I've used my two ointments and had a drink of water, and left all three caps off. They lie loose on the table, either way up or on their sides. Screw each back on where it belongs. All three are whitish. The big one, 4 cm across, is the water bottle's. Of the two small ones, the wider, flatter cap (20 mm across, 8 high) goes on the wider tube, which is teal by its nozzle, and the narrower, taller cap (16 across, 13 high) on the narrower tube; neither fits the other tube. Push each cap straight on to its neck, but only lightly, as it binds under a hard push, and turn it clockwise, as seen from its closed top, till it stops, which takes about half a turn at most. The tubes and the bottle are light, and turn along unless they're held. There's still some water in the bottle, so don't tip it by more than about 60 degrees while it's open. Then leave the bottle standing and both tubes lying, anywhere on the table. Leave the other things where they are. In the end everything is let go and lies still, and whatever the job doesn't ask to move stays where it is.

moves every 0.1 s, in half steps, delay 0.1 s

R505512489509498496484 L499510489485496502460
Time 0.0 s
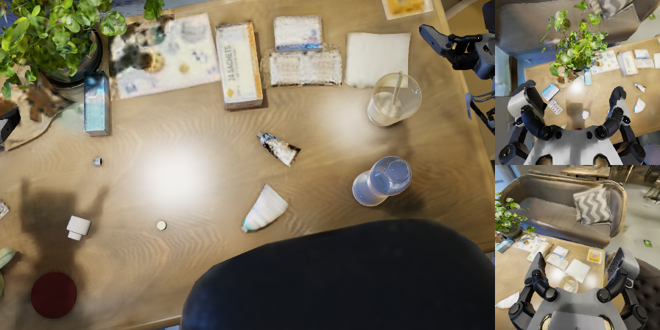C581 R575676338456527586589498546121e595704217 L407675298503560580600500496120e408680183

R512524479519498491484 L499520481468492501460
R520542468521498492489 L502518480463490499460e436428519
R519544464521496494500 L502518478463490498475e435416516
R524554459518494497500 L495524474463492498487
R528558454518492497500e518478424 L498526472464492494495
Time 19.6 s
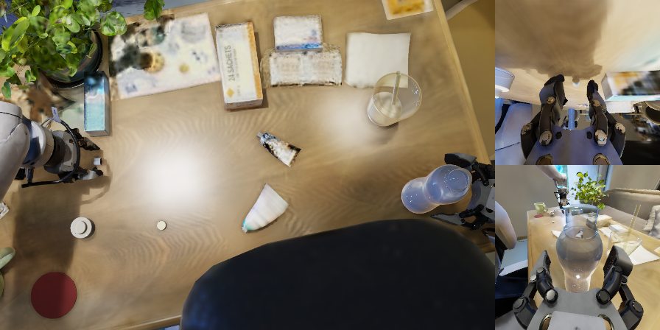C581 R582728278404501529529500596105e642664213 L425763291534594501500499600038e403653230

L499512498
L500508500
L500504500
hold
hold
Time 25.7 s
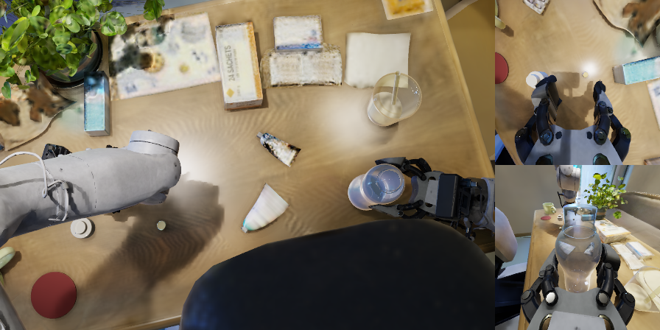C581 R551722277401503516516495599072e640668214 L424751281441580506518507598063e422637251

R427492501504492501490 L491484468492510479500
R427492501504492501490 L491484466492508479500
R427490501506492502490 L489484466492510479500
R425492501506490502490 L489484466494512477500
R429492502504490501490 L489486466494510479500
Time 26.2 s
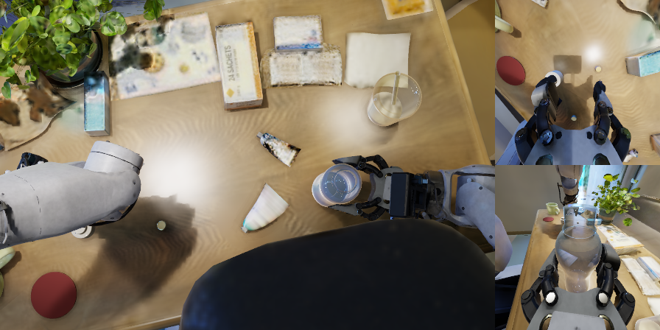C581 R533722277400503509508491599072e634678216 L422747274458591504530509595063e409628242

R428490504503492503490e473532528 L489488466494510479500
R425490501505492504490e472530531 L489488466494510479500
R427492500506492502490 L488488463494508479500
R429494502504492501490 L489494466495510480500
R429494502504492501490 L489500466496510478500
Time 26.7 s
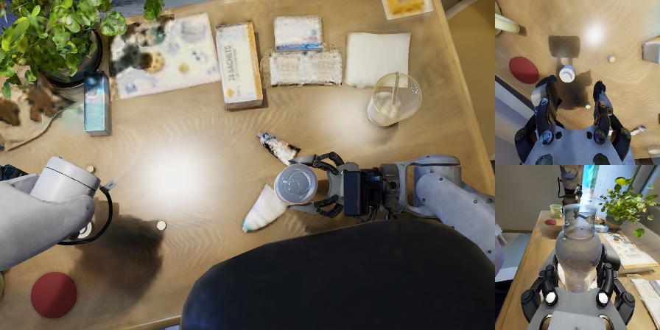C581 R515721276400503501501488599072e626686221 L420745265477597503541507591063e398623229

R432494503504492501490 L491502466495510480500e482480463
R458494502502494501490e483510530 L492500479497506489500e494480486
R466496503502496501490e489504530 L495506490498504491500
R468500501502496499490 L499514496499506489500
R466498501502496501490 L495516496498504491500
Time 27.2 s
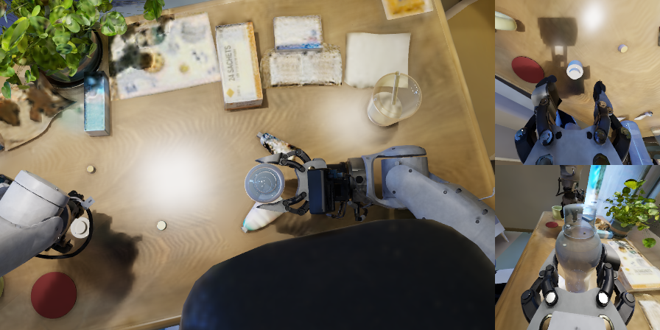C581 R502721276400503496496486599072e619692227 L419746260491600502549503587063e395620222

R472498502 L497514495498502493500
R479498502502498501490 L497512495499502496500
R483498501e495498524 L497510495499502496500e504496507
R485498502502498501490e499496525 L499508496499502496500e504496507
R489502501 L496506499499504498500
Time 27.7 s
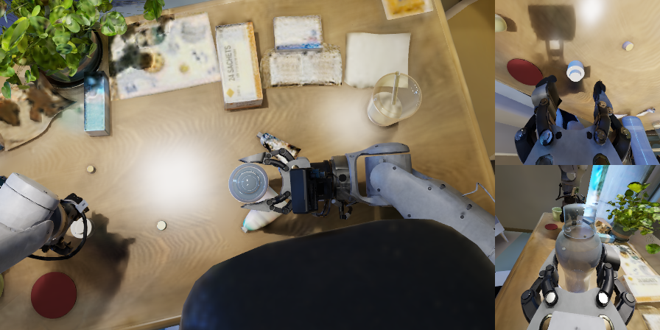C581 R496720276400502494494485599072e616694230 L419749260497600501551501586063e395621222

R489502503 L498506499499502496500
R487500500500498500490 L498506499
R489498501 L499506498501502498500
R493498502e500496515 L499504498
Re502494513 L499502496
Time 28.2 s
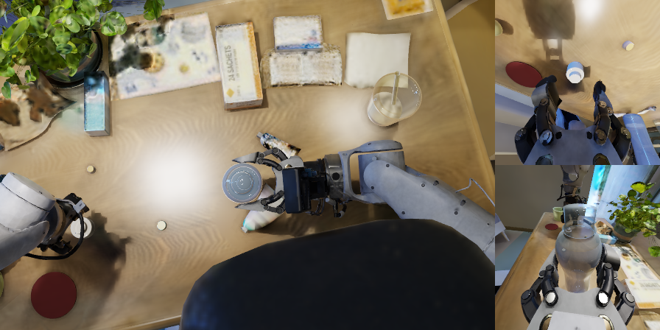C581 R493720276400503493492484598072e614694232 L419751260500600501553499585063e395621223

hold
hold
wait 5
L502518499
L503534497
L504536495
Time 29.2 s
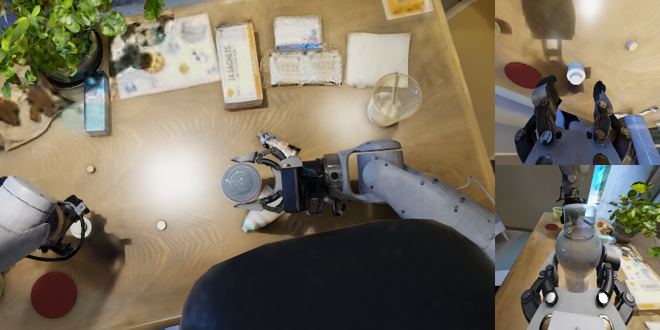C581 R493720276400503493492484598072e615693233 L419753259500600501553499585063e395622223

L503528497
L504522499
L504514501
L502510501
L501510502
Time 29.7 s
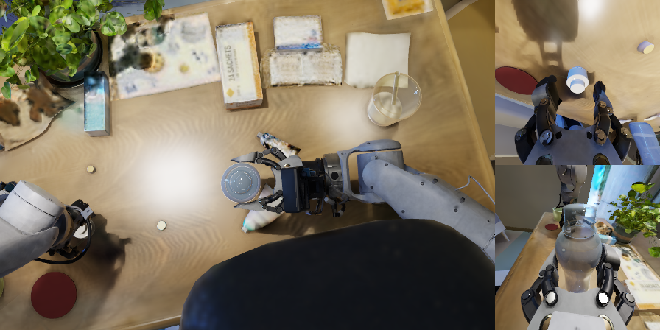C581 R493720276400503493492484598072e615693233 L419759258500600501553500585063e396626226

L501512504
L501512504
L501512502
L501508502
L501504502
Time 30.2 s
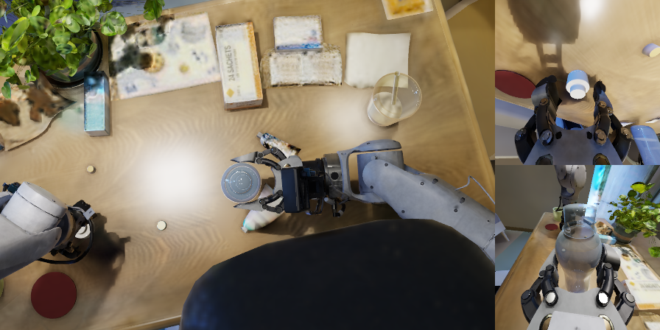C581 R493720276400503493492484598072e615693233 L419762258500600501553500585063e397628228

L501500504
L501500504
L501500504
L503498505
L501498502
hold
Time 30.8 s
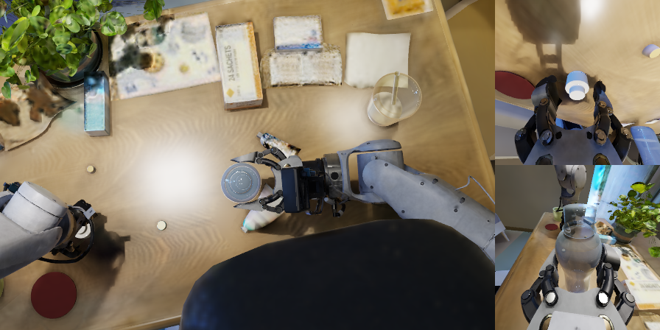C581 R493720276400503493492484598072e615693233 L419762258500600501553499585063e397628228

hold
L500500500500500500494
L500500500500500500494
L500500500500500500489
L500500500500500500489
L500500500500500500489
L500500500500500500489
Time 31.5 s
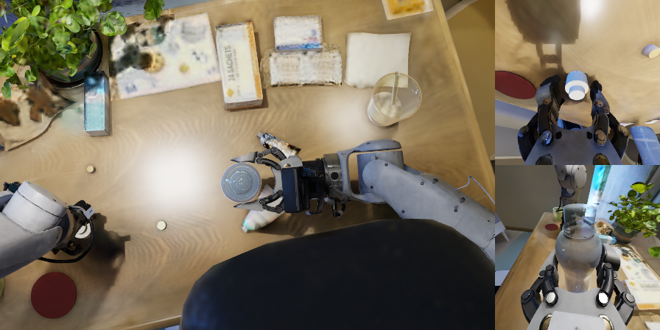C581 R493720276400503493492484598072e615693233 L419762258500600501553499585049e397628228

L500500500500500500489
L500500500500500500489
L500500500500500500489
L500500500500500500494
L500500500500500500494
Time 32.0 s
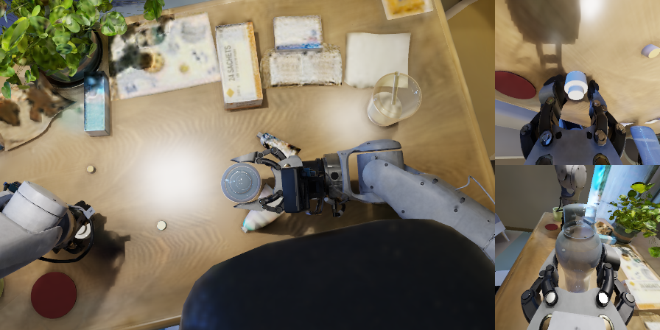C581 R493720276400503493492484598072e615693233 L419762258500600501553499585040e397628228

L500500500500500500494
L500500500500500500504
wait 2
R487502494500496500490 L500474500500504500490
R472502488498494499490 L502448501500510500490
R468498487 L513434504500516500490
R472498490498496501490 L524432505502520499490
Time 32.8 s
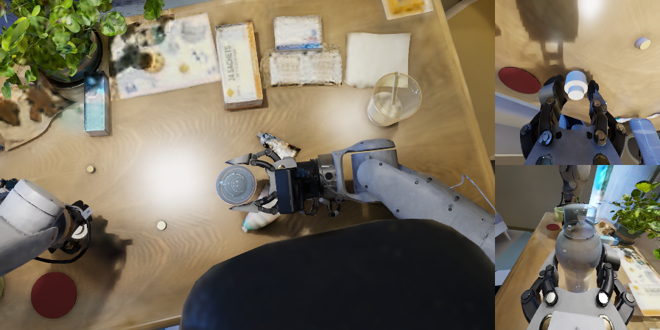C581 R490721275401503490490485598072e613694234 L420756258500600500557500582040e396624226

R476500491 L529430507502522499490e491460472
R483500495e493498517 L518456503500514500490e495478482
R483500493500496500490e494498519 L527460508502514499490
R482502491500494500490 L536450504502520501490
R476500491498496499490 L546440505502522499490
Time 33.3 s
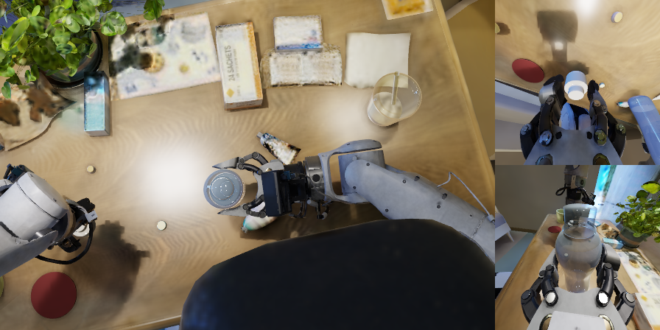C581 R485721273401503488488486598072e610695237 L426742259500600501570499572040e396615222

R481498492 L530460505502516499490
R483498493500496500490 L529460507502516501490
R479500492 L536450504500520500490e521454512
R474500490498496501490 L548440508502524499490e528444512
R483500493e493498517 L526460505502516501490
